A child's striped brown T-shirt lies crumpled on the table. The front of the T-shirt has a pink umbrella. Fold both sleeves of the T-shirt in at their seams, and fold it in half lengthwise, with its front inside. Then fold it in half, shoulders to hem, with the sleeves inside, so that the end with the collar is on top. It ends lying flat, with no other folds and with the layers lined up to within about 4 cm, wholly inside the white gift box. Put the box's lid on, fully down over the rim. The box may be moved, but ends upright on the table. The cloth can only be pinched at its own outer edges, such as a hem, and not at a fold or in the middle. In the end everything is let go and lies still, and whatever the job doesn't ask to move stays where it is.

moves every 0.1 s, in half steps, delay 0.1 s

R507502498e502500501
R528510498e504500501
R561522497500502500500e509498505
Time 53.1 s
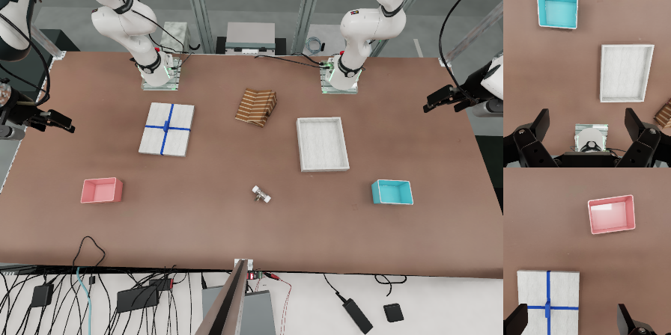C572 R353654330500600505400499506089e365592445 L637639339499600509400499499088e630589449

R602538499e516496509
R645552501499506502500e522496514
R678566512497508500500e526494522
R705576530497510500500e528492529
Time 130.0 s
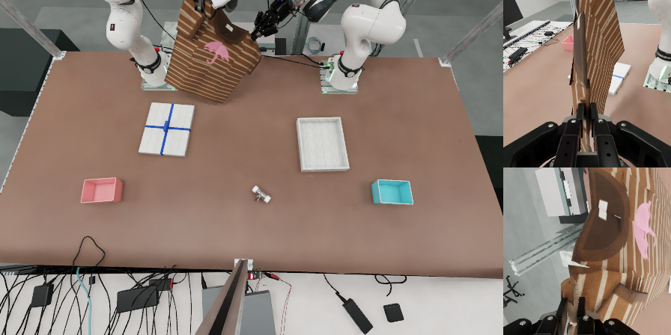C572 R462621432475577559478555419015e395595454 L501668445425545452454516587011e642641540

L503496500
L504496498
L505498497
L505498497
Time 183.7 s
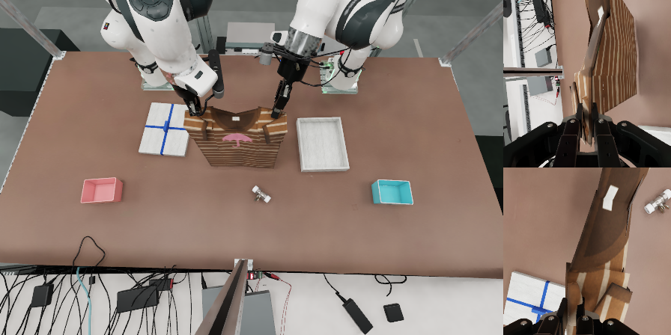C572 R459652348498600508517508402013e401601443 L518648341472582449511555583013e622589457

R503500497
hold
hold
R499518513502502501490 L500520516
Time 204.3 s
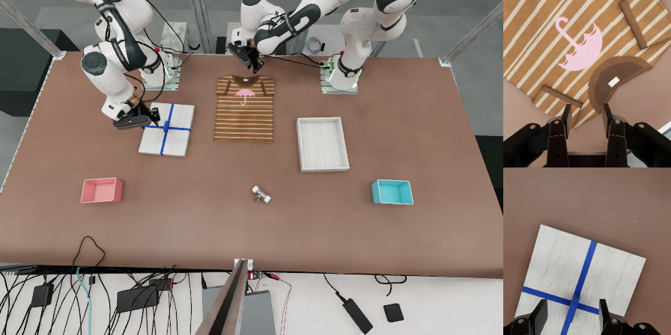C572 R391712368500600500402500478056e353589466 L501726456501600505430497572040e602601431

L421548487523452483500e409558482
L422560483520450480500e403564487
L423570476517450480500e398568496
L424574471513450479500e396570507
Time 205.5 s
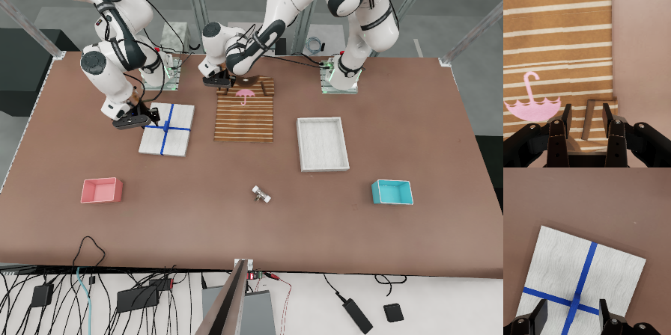C572 R391712367500600500402500478056e352589466 L463737436500600505400499510040e570616445

L451518489494484495500e452546543
L466522494495488493500e460542534
L483530498498492493500e466538524
L498540499501494490500e472534510
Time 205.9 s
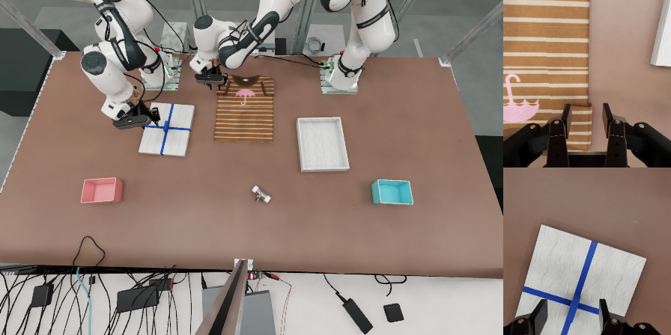C572 R391712368500600500402500478056e352589466 L454732434496600499400496502040e566619452

L510546501502496489500
L516550500505498488500
L518550500505498488500
L519550503505498488500
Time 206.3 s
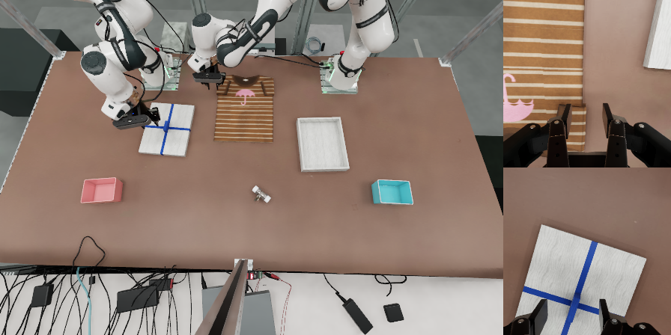C572 R391712368500600500402500478056e352590467 L452731434495600498400495500040e565620453

L519550503505500488500
L514544502504500490500
L506530502502502491500
L502514501
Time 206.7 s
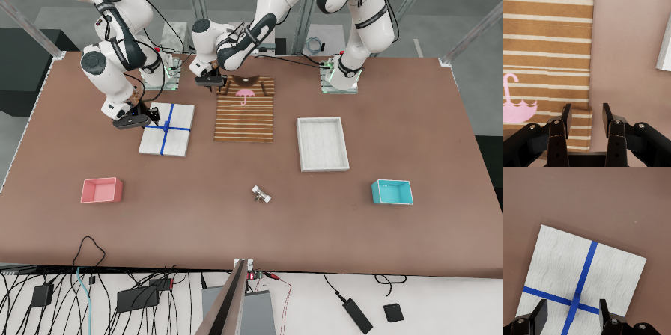C572 R391712368500600500402500478056e352590467 L455737434499600500400499499040e564622453

hold
L498492499
L501490498
L504494498
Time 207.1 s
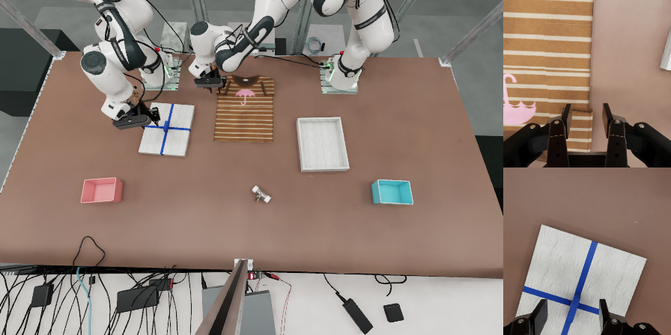C572 R391712368500600500402500478056e352590467 L454738434501600500400501500040e562624453

L506496500
L507498501
L506498502
L506498502
L506498502
L506498502
L506520502
L506542502
L503564503
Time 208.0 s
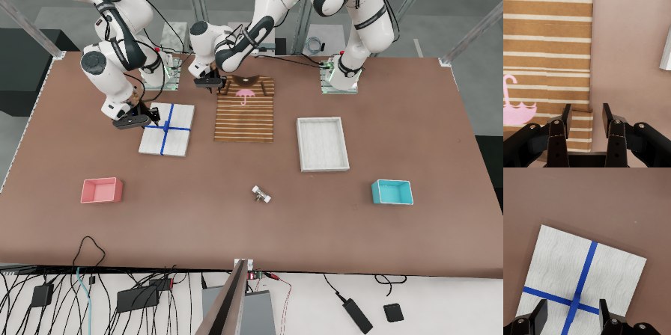C572 R391712368500600500402500478056e352590467 L454739434501600500400501500040e562624453

L496578502
L490580499
L487564499
L484554500
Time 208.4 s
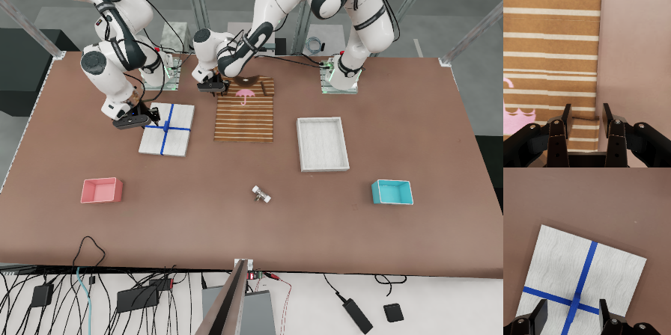C572 R391712368500600500402500478056e352590467 L456747434503600500400503500040e561627453

L483544498
L483538498
L483534498
L483532498
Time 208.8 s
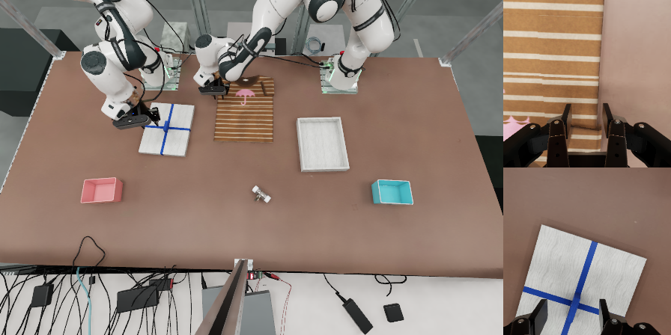C572 R391712368500600500402500478056e352590467 L457752434503600500400503500040e559629453

L480532499
L480528499
L480530499
L480530499
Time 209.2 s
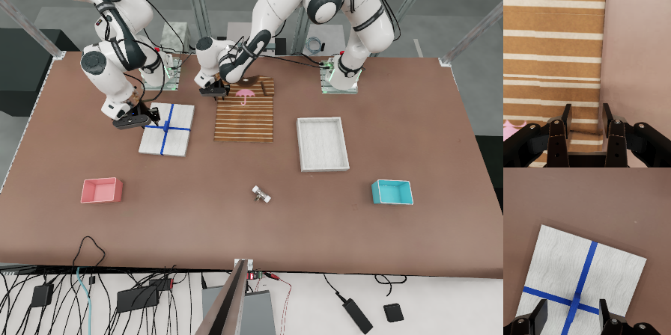C572 R391712368500600500402500478056e352590467 L457755434503600500400503500040e558630452

L480528499
L480524499
L479518497
L479516497
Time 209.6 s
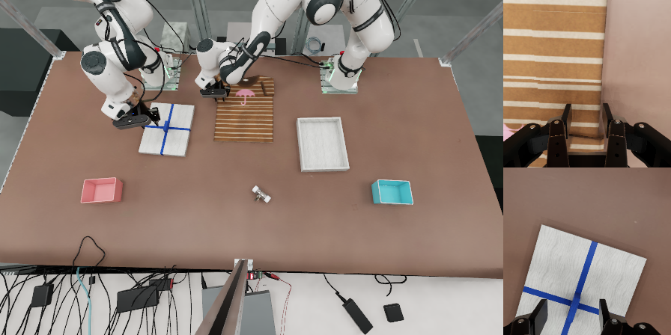C572 R391712368500600500402500478056e352590467 L457757434503600500400503500040e558631452

L479514497
L480512499
L486510498
L492506501
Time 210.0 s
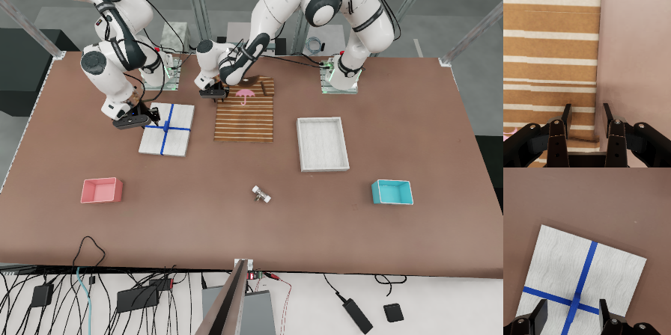C572 R391712368500600500402500478056e352590467 L455758434501600500400501500040e557633452

L496502502
hold
hold
hold
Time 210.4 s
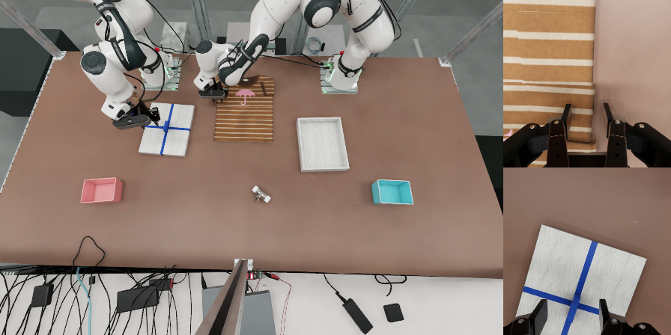C572 R391712368500600500402500478056e352590467 L454759434501600500400501500040e557634452

hold
L502502501500498500460
L502502501500498500460
L502502501500498500461
L500504500500498503475
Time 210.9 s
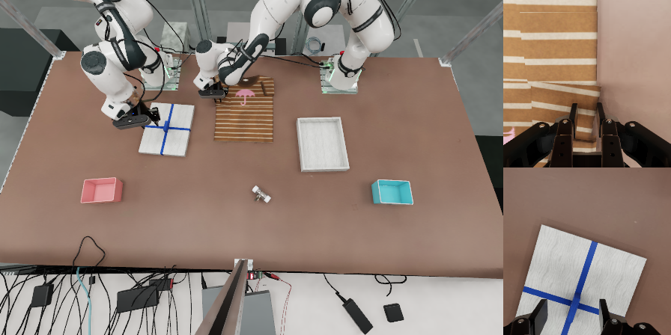C572 R391712368500600500402500478056e352590467 L454758434501600500400501500019e557633452

L504506501500498500489
L504504501500498500489
L506504500500498500489
L506504500
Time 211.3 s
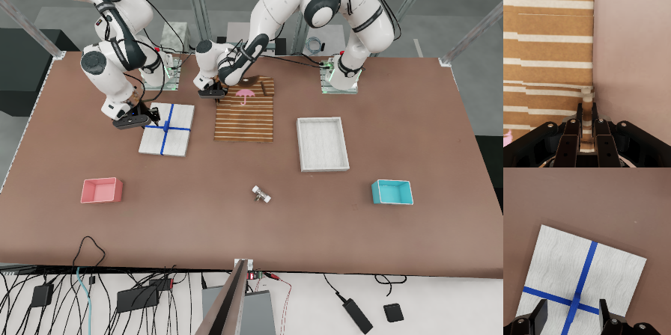C572 R391712368500600500402500478056e352590467 L454758434500600500400500500012e557634452

L506504500
L506504500
L506504500
L506504500
L507504501
L507504501
L507504501
L507504501
L507504501
L507504501
L507504501
L507504501
L507504501
L507504501
L507504501
L507504501
L518482500500502506490
L531460501501502511490
L555420500500504521490
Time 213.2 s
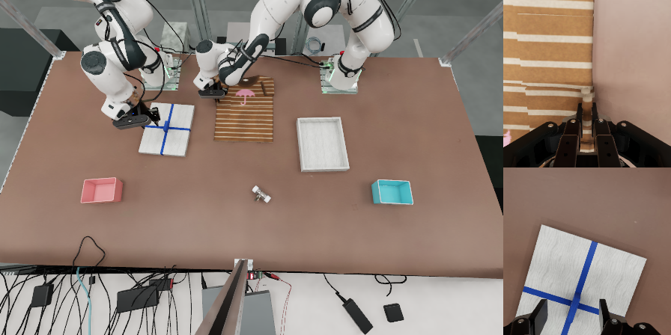C572 R391712368500600500402500478056e352590467 L453758434499600500400499499012e558632452

L579380500502504528490
L605346501502506531490
L600364504503506521490
L613360508501508520490
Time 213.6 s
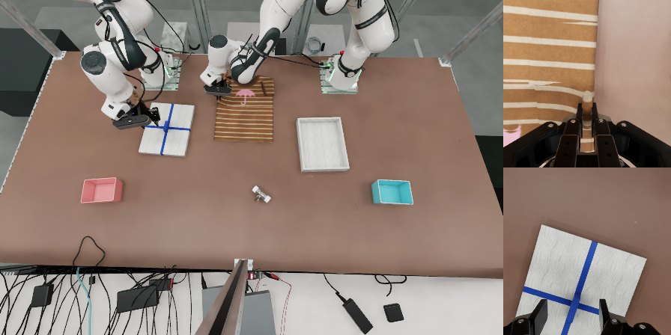C572 R391712368500600500402500478056e352590467 L458748433484599499401484498012e565620452

L618364510502508523490
L594396513500508518490
L607390511500508521490
L618388510499506523490
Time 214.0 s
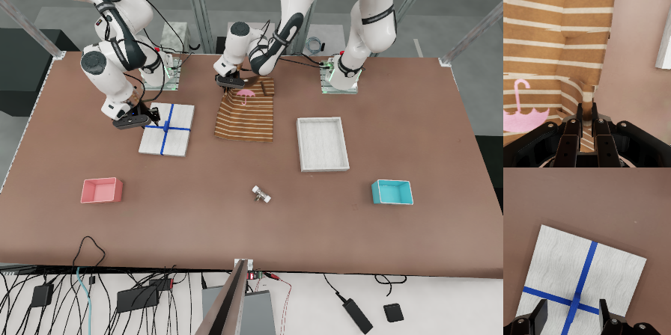C572 R391712368500600500402500478056e352590467 L469733432473596500404473498012e581605453

L635378509499508528490
L615402508497508519490
L615416508496508517490
L608430509494506516490
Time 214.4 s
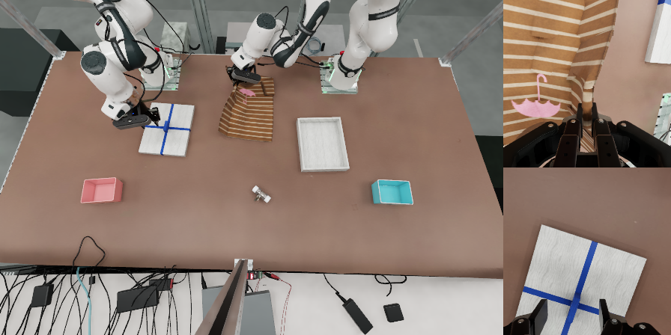C572 R391712368500600500402500478056e352590467 L482722432462592502408462498012e597595456

L606436510494508519490
L589448511495508514490
L589470511495508512490
L589488514497508513490
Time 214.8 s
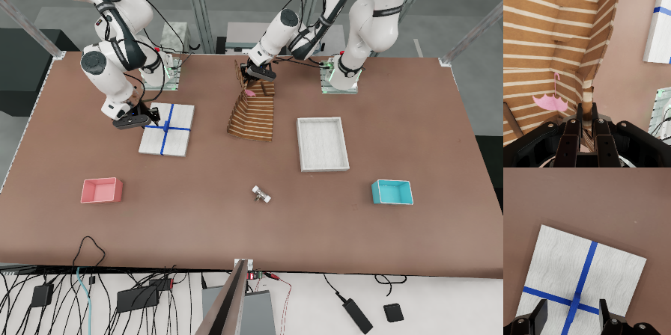C572 R391712368500600500402500478056e352590467 L495717431455589501411455497012e609591461

L593506515495508514490
L575504515495510512490
L563516515496510510490
L552524516498510511490
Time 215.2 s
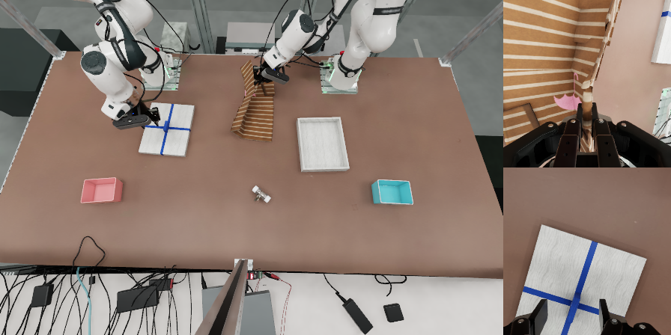C572 R391712368500600500402500478056e352590467 L507721431451587500413451497012e613589463

L549534514498510514490
L531526513498510511490
L512516511498510509490
L506528508498510511490
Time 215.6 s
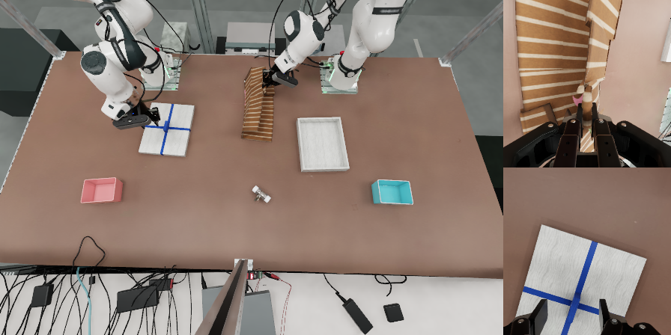C572 R391712368500600500402500478056e352590467 L517727432448586499415448498012e613589463

L509544508498508514490
L505542504500510516490
L511540496499508520490
L518534492499508526490
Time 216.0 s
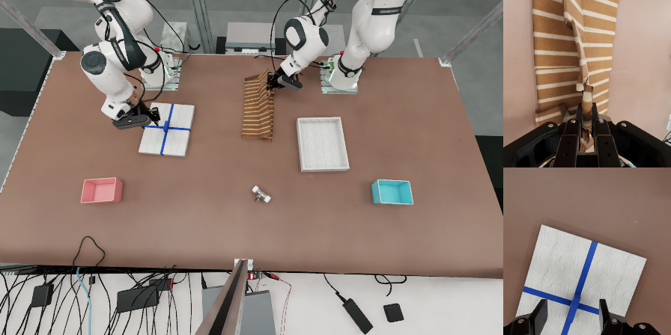C572 R391712368500600500402500478056e352590467 L523735434446584500416446498012e610590461

L517520493497508524490
L520514496497508524490
L517506499497506521490
L514502502497506521490
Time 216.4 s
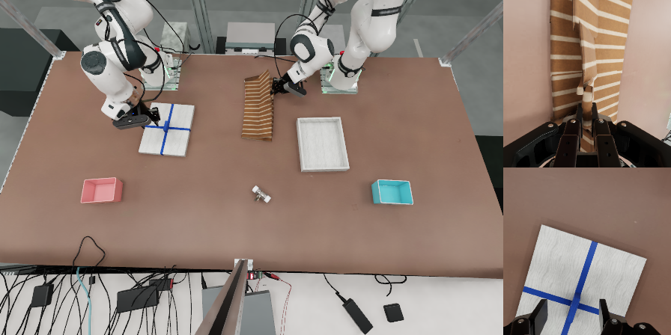C572 R391712368500600500402500478056e352590467 L528741433440580501420440498012e608591459

L511500502496506520490
L503494500497506519490
L498492499496506517490
L494492498497506516490
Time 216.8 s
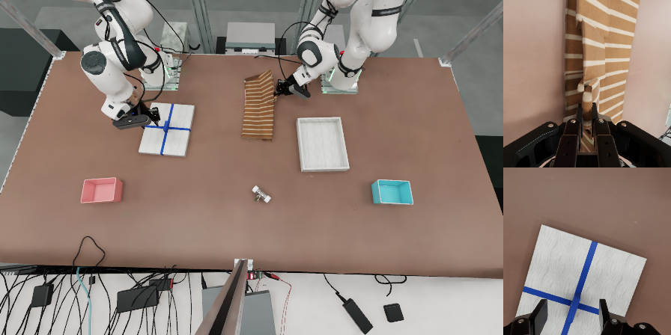C572 R391712368500600500402500478056e352590467 L533744433437578501422437498012e609591457

L494492498497506516490
L496494499495504514490
L497496500495506514490
L496496499495506514490
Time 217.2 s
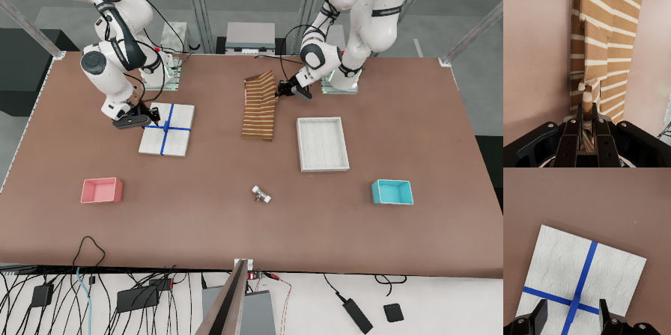C572 R391712368500600500402500478056e352590467 L535746433435576501424435498012e609591457

L491492498495506514490
L487490497495504512490
L484486497495504512490
L483486498495504512490
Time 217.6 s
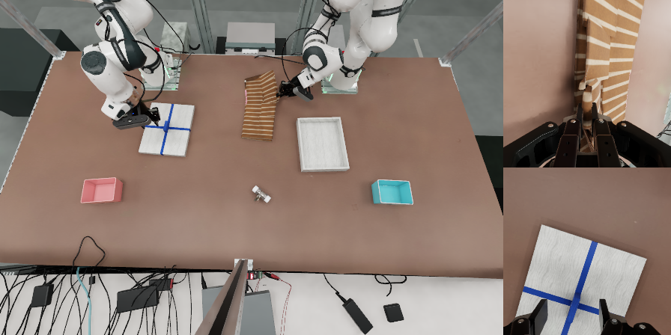C572 R391712368500600500402500478056e352590467 L536747433434575501425434498012e608591456

L482484500495506512490
L483484498495506512490
L486486498496504507490
L491490498498502506490
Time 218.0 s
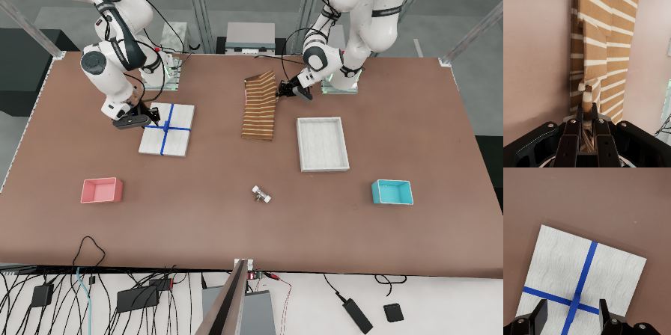C572 R391712368500600500402500478056e352590467 L535746433432573501427432500012e608591456

L496492499
L497492500
L500494500
L502494501
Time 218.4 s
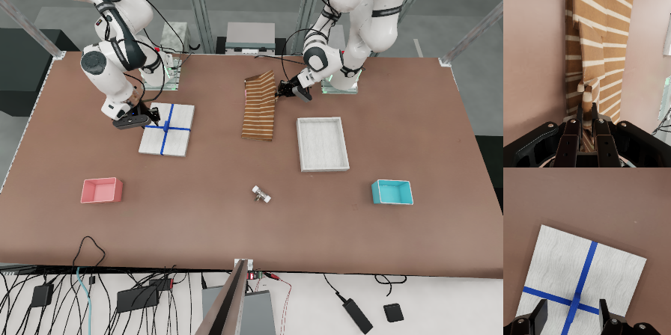C572 R391712368500600500402500478056e352590467 L534746433431572501428431501012e608591456

L502494501
L502494501
L500494500
L499494502
L499494502
L499494502
L500496500
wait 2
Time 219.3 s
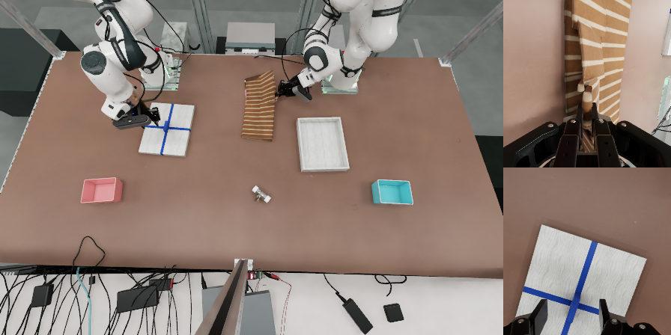C572 R391712368500600500402500478056e352590467 L534745433430572501428430501012e609591456

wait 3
L506514500
L510526501
L513536501
L514546499
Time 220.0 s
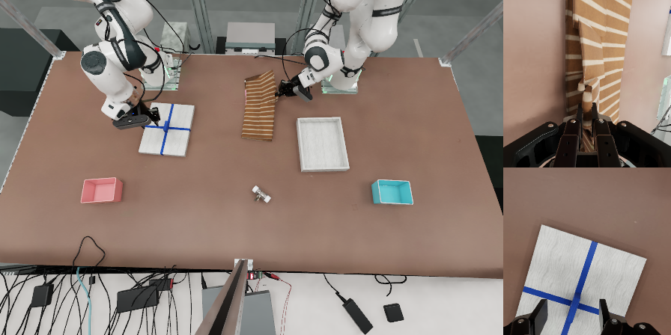C572 R391712368500600500402500478056e352590467 L534745433430571501429430501012e609591456

L511544496
L508540497
L503536497500502494521
L500530497500502494521
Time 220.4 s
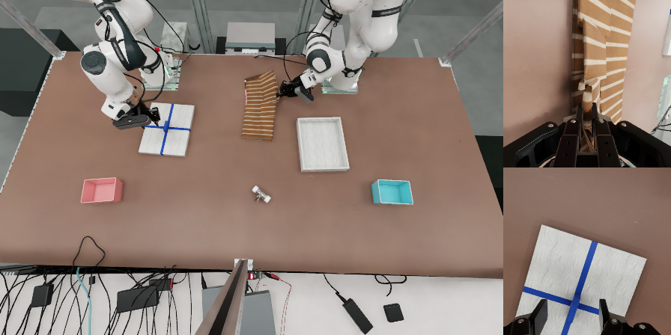C572 R391712368500600500402500478056e352590467 L536747433429571501429429501012e608591455

L500528497501502496521
L498528496501502496512
L498526496
L498524496
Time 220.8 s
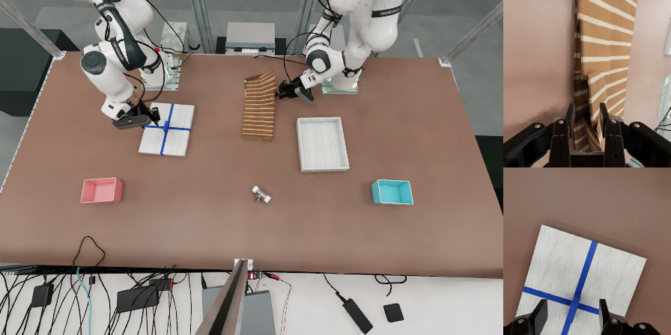C572 R391712368500600500402500478056e352590467 L536748433429571501429429501033e607592455

L498518496
L498512499
hold
hold
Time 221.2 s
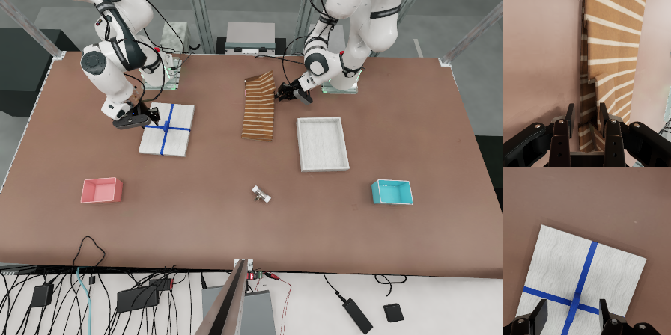C572 R391712368500600500402500478056e352590467 L536751432431572502428431501033e603593453

L502492501
L500474503500500494500
L500458503499500486500
L499424504498500475500
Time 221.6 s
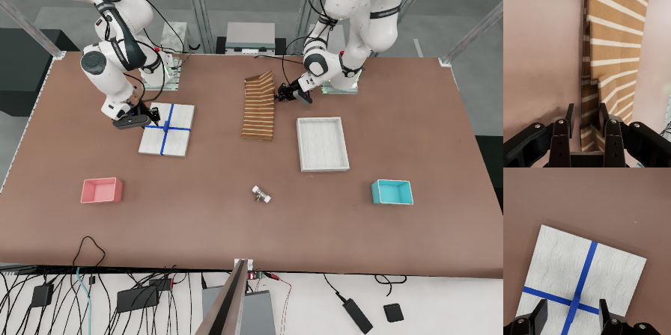C572 R391712368500600500402500478056e352590467 L536752432432574501426432501033e603593454

L494392510500500466500
L490368515500500463500
L488360514498498466500
L495380512497498473500e647478541
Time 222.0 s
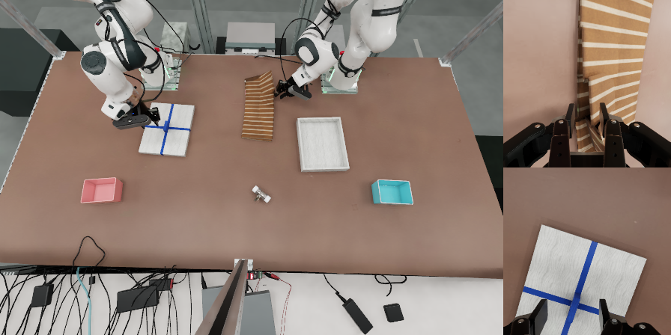C572 R391712368500600500402500478056e352590467 L536743431447585503415447502033e610590458

L501400511496496478500e643486537
L508424512496496483500e620490527
L509438511495496490500e604492521
L508448515495496496500e588494518
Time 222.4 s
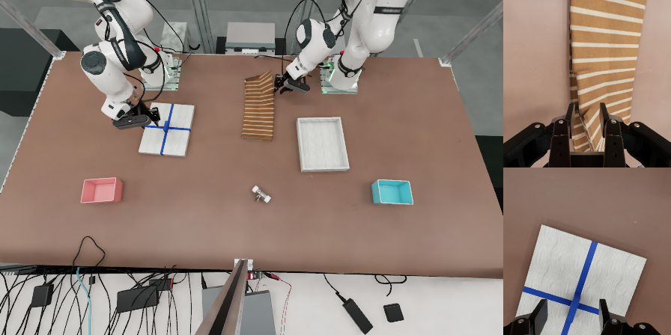C572 R391712368500600500402500478056e352590467 L535734431458591503410458502033e620588462

L508458515496496502500
L509468511496496505500
L508474507495498506500
L505476504496498505500
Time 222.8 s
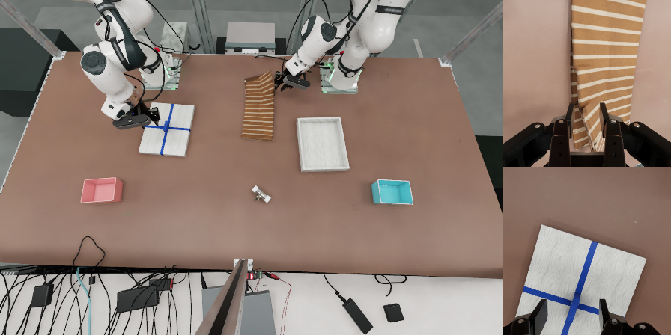C572 R391712368500600500402500478056e352590467 L535731432460592503408460502033e626588463

L502476504498498506500
L500476506498498506500
L502480504498498506500
L502486504
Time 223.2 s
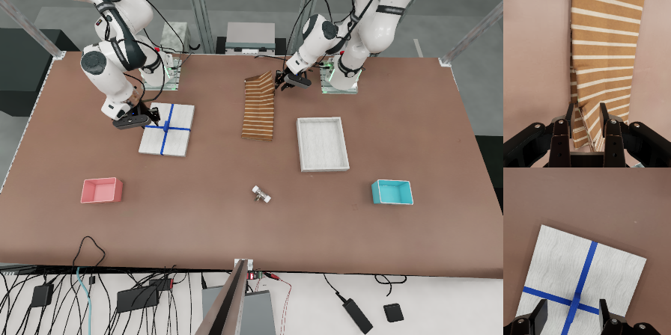C572 R391712368500600500402500478056e352590467 L536730432459591501409459502033e628588464

L499494504
hold
L497504500
L496506499
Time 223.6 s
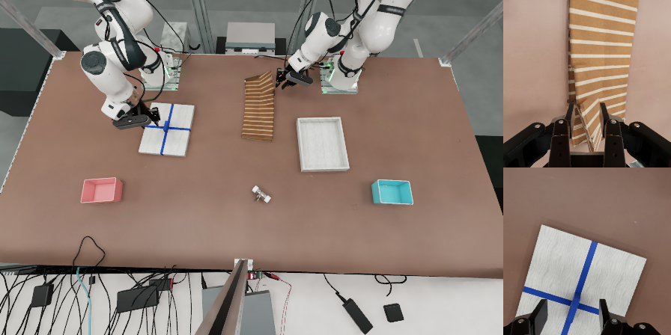C572 R391712368500600500402500478056e352590467 L536728433457590501410457502033e631588465

L497506497
L498506496
L498506496
L498506496
L498506496
L498506496
L498508499499506502474
L497512503493514505474
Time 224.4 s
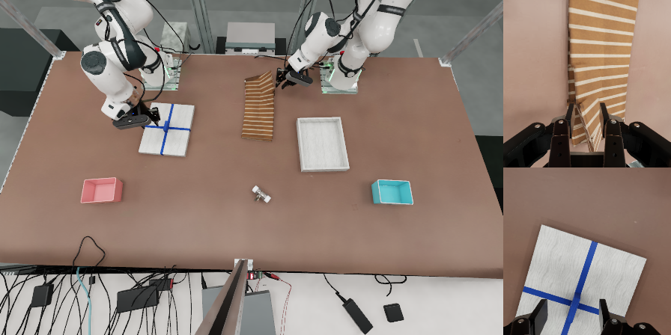C572 R391712368500600500402500478056e352590467 L536728433457590501410457502033e631588464

L496516510488528511474
L494518513483538514489
L490520515478544516500
L485520514476548519500
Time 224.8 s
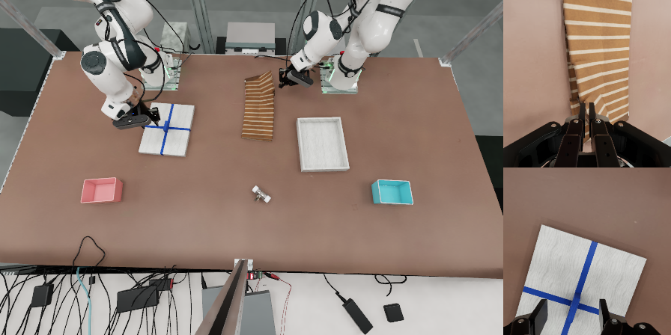C572 R391712368500600500402500478056e352590467 L538730435453588502412453513007e630588462

L483520517476552522500
L480520517475556523500
L483518514475556526500
L484516512475552526500
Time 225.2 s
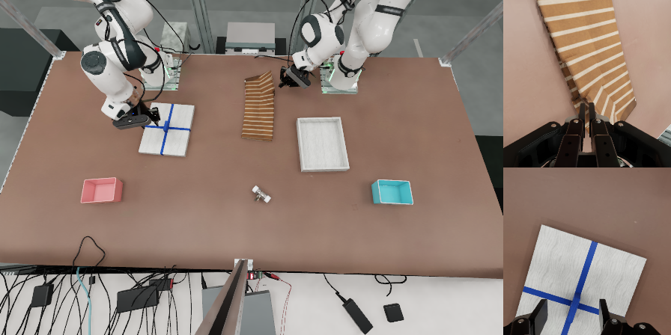C572 R391712368500600500402500478056e352590467 L538733438447584504423449538007e626588462

L490516515477548523500
L494516519477548523500
L496516523477548523500
L496516523479548524500
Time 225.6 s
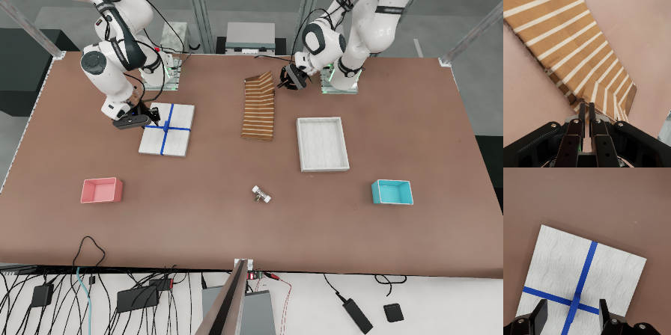C572 R391712368500600500402500478056e352590467 L537736440440579509441448561007e624588462

L497518521479548524500
L497518521479548524500
L499518520477548523500
L500518521477548523500
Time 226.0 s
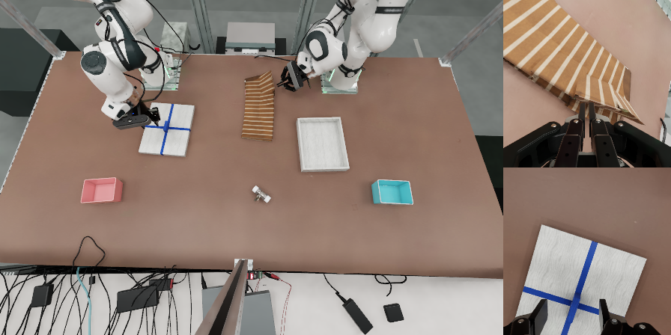C572 R391712368500600500402500478056e352590467 L536738444434574516463450578007e621588461

L501518520479550524500
L501518520479550524500
L503518518480550523500
L503520518480550523500
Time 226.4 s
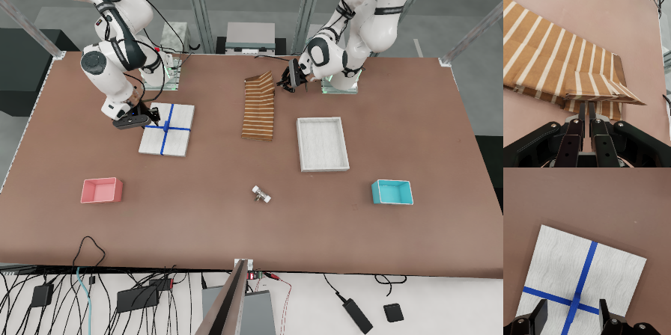C572 R391712368500600500402500478056e352590467 L537741447432569524488457589007e617589459

L501518520480550523500
L500518518479550524500
L497516516479550524500
L494514510479550524500
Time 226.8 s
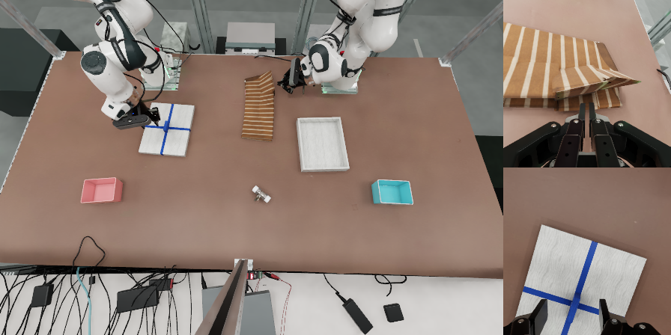C572 R391712368500600500402500478056e352590467 L538744450433566533513467593007e612590456

L488520514482546524500
L484526518483542522500
L469536521491530516500
L453544523496518510500
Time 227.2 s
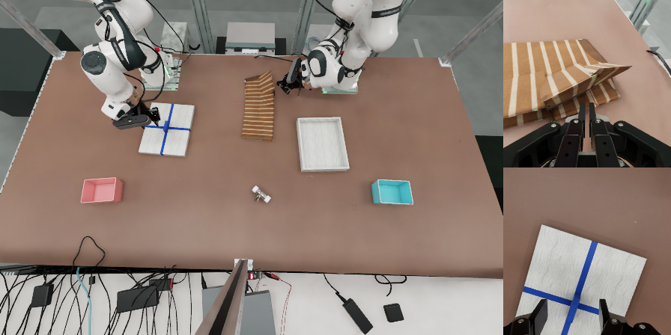C572 R391712368500600500402500478056e352590467 L537746453434564541535478591007e605592453

L443538522499512507500
L436528524500508506500
L435516526500506506500
L435508526500504506500
